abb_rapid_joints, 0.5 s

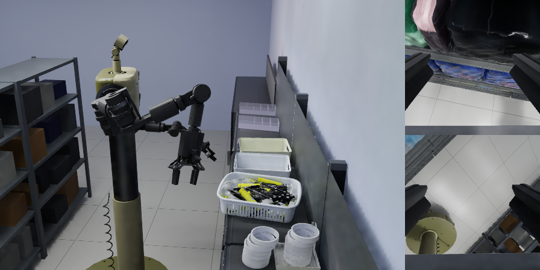R joints 18 24 4 -75 74 125 51, 370 -704 170, -19 -28 -94, -74 -59 33, 78. L joints -81 -90 104 -99 18 45 -21, 596 413 -206, 73 1 -69, 2 -100 0, 78. Torso joints 433. Base. Camera 348 -2033 849, 6 94 -34, 100 -7 0
T_ROB_R: MoveAbsJ [18.4,23.8,4.2,-74.8,74.2,125.0,51.0], vmax, fine, tool0;
T_ROB_R: g_MoveTo 77.6;
T_ROB_L: MoveAbsJ [-80.5,-90.4,104.2,-98.7,17.9,45.1,-21.1], vmax, fine, tool0;
T_ROB_L: g_MoveTo 77.6;
Set_torso [433.1];
Set_base [0.0,0.0,0.0];

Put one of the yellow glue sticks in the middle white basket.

Set_base [21.8,12.0,1.5];
